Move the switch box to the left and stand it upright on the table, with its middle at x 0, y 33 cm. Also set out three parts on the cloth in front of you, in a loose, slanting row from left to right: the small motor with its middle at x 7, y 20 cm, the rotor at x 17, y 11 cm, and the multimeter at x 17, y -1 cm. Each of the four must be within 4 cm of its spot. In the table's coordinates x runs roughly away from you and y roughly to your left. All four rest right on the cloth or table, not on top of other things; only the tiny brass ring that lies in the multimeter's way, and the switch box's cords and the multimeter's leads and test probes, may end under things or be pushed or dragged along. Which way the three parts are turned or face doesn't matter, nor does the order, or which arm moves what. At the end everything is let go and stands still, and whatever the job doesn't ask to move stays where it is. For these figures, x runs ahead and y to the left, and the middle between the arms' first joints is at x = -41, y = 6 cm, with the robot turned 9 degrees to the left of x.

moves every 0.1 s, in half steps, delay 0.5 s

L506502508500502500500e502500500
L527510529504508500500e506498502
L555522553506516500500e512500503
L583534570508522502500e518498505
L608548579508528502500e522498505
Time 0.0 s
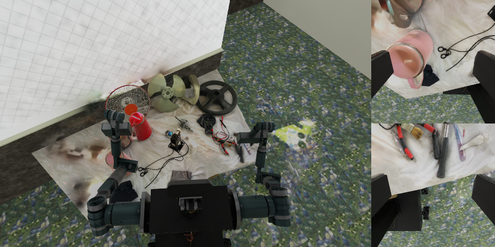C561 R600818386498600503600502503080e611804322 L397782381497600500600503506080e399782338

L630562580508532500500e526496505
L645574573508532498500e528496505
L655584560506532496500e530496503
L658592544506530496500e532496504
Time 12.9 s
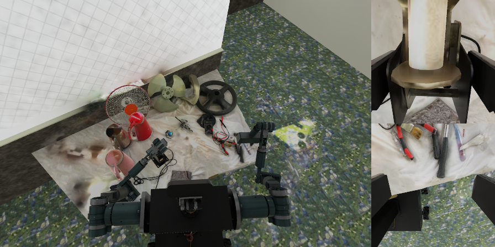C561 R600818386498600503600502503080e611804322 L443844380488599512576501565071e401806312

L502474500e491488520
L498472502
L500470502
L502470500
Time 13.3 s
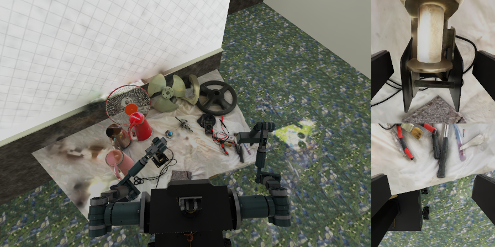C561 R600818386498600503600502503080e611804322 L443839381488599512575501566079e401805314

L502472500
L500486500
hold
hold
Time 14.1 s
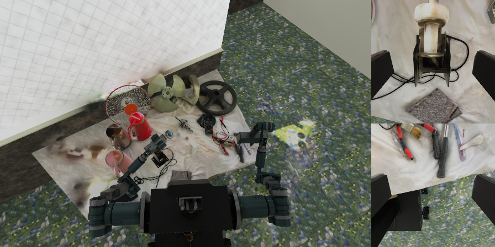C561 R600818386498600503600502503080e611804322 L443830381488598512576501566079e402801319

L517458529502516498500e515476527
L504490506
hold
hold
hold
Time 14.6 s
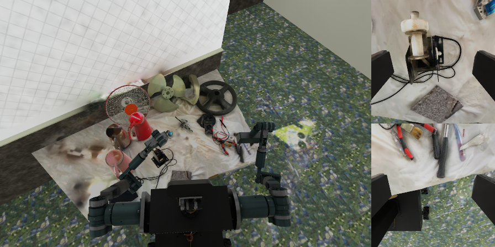C561 R600818386498600503600502503080e611804322 L447822387491599514584500554079e404798323

L502502504500502500500e498500500
L507510512500510498500e500498502
L517520525500518498500e500498502
L522530537502524498500e502494506
L528538545502530498500e502492508
L530544552502536500500e504490510
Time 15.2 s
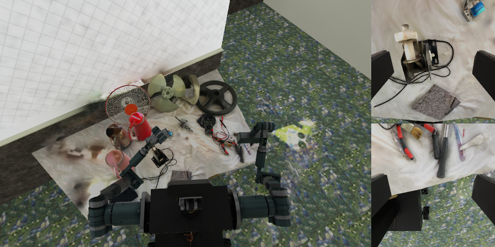C561 R600818386498600503600502503080e611804322 L448819389492599515586500550079e406795327

L529550557504540498500e504490510
L529556559506542498500e502490510
L527558561508542500500e501488512
L523558561508542500500e503488512
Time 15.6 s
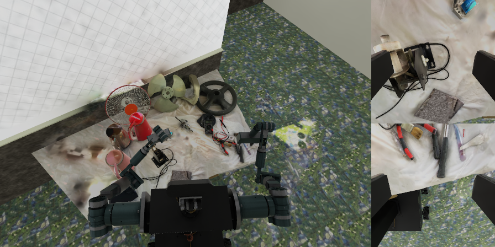C561 R600818386498600503600502503080e611804322 L453826396497599517594497533079e406794327

L517558557508542500500e504488510
L513556555510540500500e504490510
L508552550510536500500e504490510
L504546544510532502500e504490510
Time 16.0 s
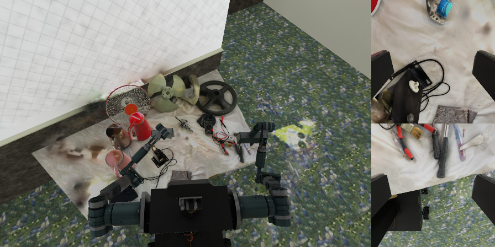C561 R600818386498600503600502503080e611804322 L460837409504598521600495502079e407792330

L500540536510528502500e502490508
L501532530508522502500e502492506
L497524522506516502500e502494506
L499514512504510502500e500496502
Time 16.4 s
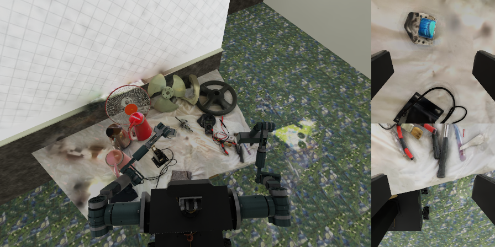C561 R600818386498600503600502503080e611804322 L463849421512596526596496471079e407790332

L500504504e500498500
hold
hold
hold
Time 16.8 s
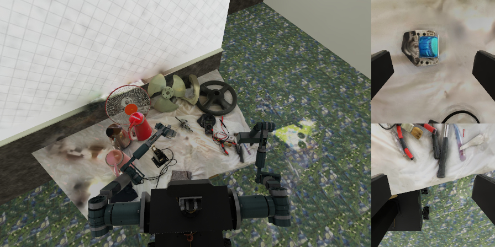C561 R600818386498600503600502503080e611804322 L463856428515594529589500454079e408789333

hold
L500510504500498500493
L500518510500494500493
L500518508500494500490
L502516506500496500492
L502516506e493486514
L502516506e489484515
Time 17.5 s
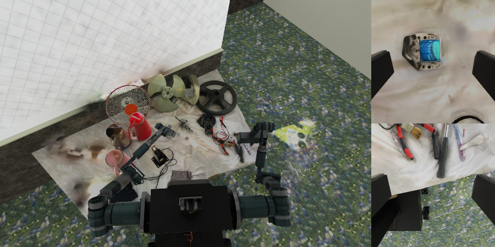C561 R600818386498600503600502503080e611804322 L463858428515594530588501453075e408788334

L494512506500498500500
L498512504
L502512504
L500510502
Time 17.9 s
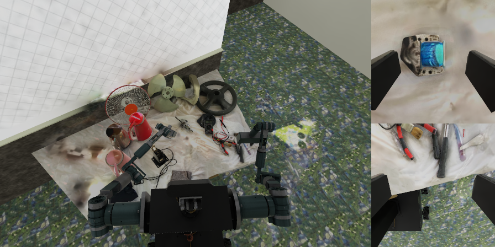C561 R600818386498600503600502503080e611804322 L465861430515594530590500456065e409787334

L502508502
L500510502e493486512
L500508502e491486512
L496504504
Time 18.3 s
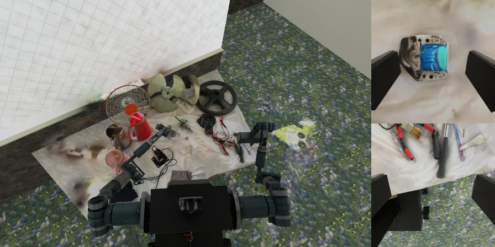C561 R600818386498600503600502503080e611804322 L463864431514594530590500457065e409785336

L500504502
L500506500
L502506500
L500506502
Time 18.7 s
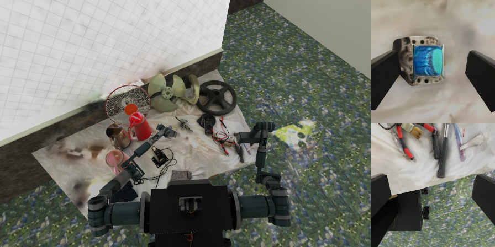C561 R600818386498600503600502503080e611804322 L464866431515594530590500456065e409784337

L500504500e498490508
L500504500e496492508
L498504502
L500504502
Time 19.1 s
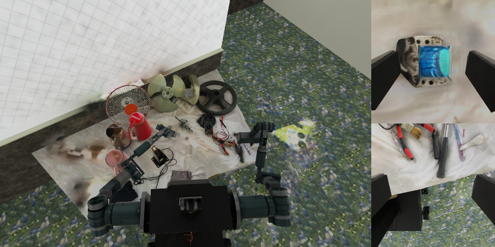C561 R600818386498600503600502503080e611804322 L464867432514594530590500457065e409783338

L502504502
L502504502
L500504500
L500504500
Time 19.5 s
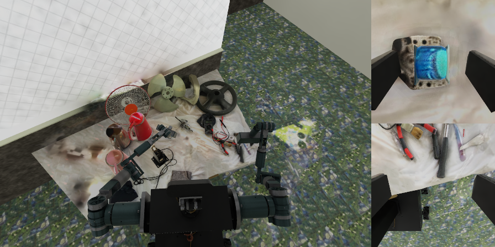C561 R600818386498600503600502503080e611804322 L464868432514594530590500457065e409782339

L500504500
L500504500
hold
hold
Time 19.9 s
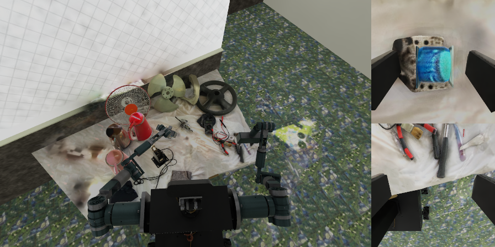C561 R600818386498600503600502503080e611804322 L464869432514594530590500457065e410782339

hold
hold
L500500500500500500493
L500500500500500500493
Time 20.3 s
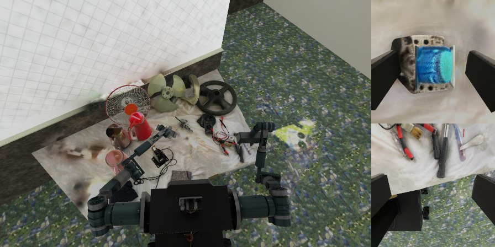C561 R600818386498600503600502503080e611804322 L464870432514594530590500457065e410781339

L500500500500500500487
L500500500500500500487
L500500500500500500487
L500500500500500500487
L500500500500500500487
L500500500500500500487
